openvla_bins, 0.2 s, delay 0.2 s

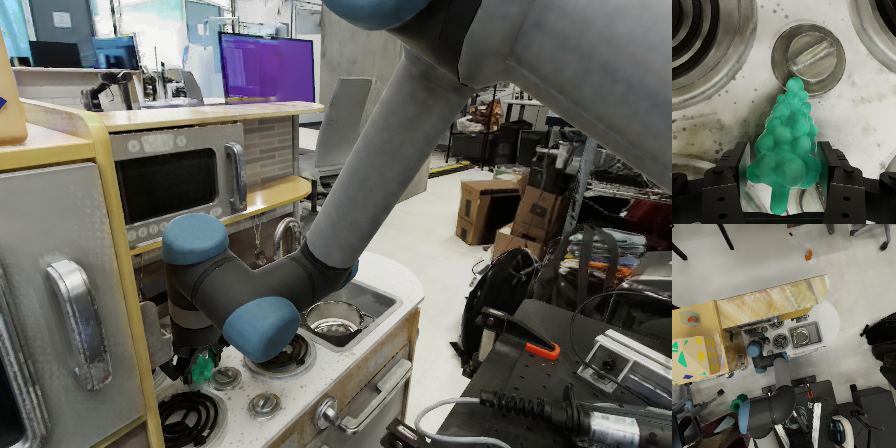R -225 236 651, -19 77 61, 68 -35 64, 40. Camera 496, 3 -93 -36

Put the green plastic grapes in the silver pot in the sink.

131 122 123 128 128 128 0
